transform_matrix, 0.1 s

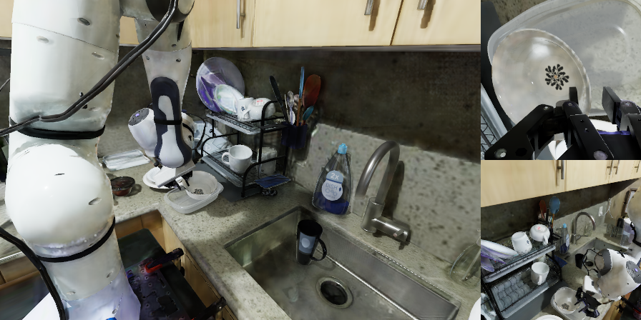R 368 317 239, 44 16 -88, -87 30 -38, 28. Camera -11 -401 705, 63 66 -41, 74 -68 3
matrix: -0.207 -0.873 0.441 0.368 -0.940 0.302 0.157 0.317 -0.270 -0.382 -0.884 0.239; gripper: 0.028

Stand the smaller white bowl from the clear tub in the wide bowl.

matrix: -0.215 -0.869 0.446 0.377 -0.938 0.312 0.154 0.328 -0.273 -0.385 -0.881 0.224; gripper: 0.027
